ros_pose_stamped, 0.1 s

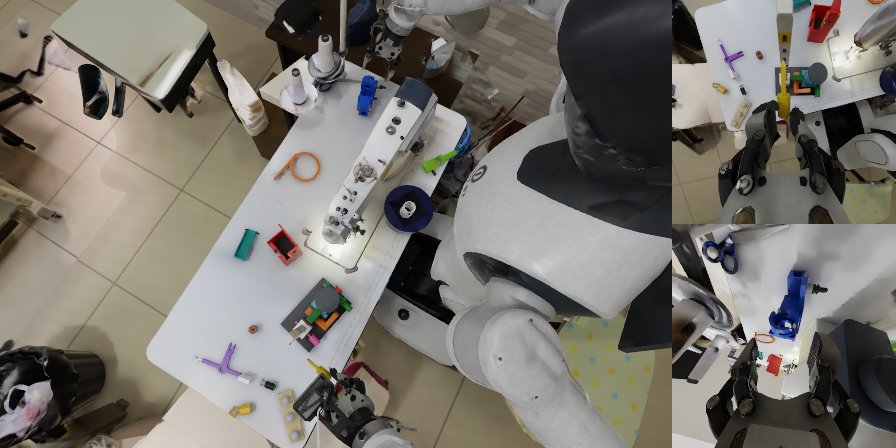R 479 -360 161, 18 32 -93, -94 -23 -26, 72. L 172 445 300, 62 -15 -77, -22 -97 1, 14. Camera 237 308 1017, 12 -21 -97, -87 -50 0
right_pose: {position: {x: 0.4793, y: -0.3597, z: 0.1611}, orientation: {x: -0.785, y: 0.591, z: 0.026, w: 0.183}}
right_gripper: {position: 0.0717}
left_pose: {position: {x: 0.1725, y: 0.4448, z: 0.3005}, orientation: {x: 0.935, y: -0.104, z: 0.338, w: 0.041}}
left_gripper: {position: 0.0144}

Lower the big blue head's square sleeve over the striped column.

right_pose: {position: {x: 0.4815, y: -0.3585, z: 0.1536}, orientation: {x: -0.787, y: 0.592, z: 0.034, w: 0.169}}
right_gripper: {position: 0.0718}
left_pose: {position: {x: 0.1725, y: 0.4445, z: 0.3008}, orientation: {x: 0.935, y: -0.105, z: 0.337, w: 0.040}}
left_gripper: {position: 0.0000}
